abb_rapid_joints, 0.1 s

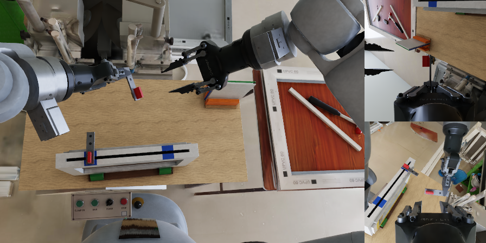R joints 92 50 -112 99 83 10 -69, 375 -48 548, -5 71 -70, 84 42 36, 39. L joints -108 -46 121 -124 -31 -17 31, 408 39 500, 43 -58 -69, -12 73 -68, 3. Camera 142 9 1068, 27 -15 -95, 0 -99 16
T_ROB_R: MoveAbsJ [91.7,49.9,-111.7,98.7,83.1,9.8,-68.8], vmax, fine, tool0;
T_ROB_R: g_MoveTo 39.1;
T_ROB_L: MoveAbsJ [-107.8,-45.9,120.6,-123.8,-30.6,-17.1,31.4], vmax, fine, tool0;
T_ROB_L: g_MoveTo 3.4;

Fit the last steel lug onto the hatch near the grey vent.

T_ROB_R: MoveAbsJ [90.8,49.9,-111.4,98.3,84.2,8.4,-69.0], vmax, fine, tool0;
T_ROB_R: g_MoveTo 39.4;
T_ROB_L: MoveAbsJ [-107.0,-47.1,119.7,-123.2,-31.0,-16.9,30.9], vmax, fine, tool0;
T_ROB_L: g_MoveTo 0.0;
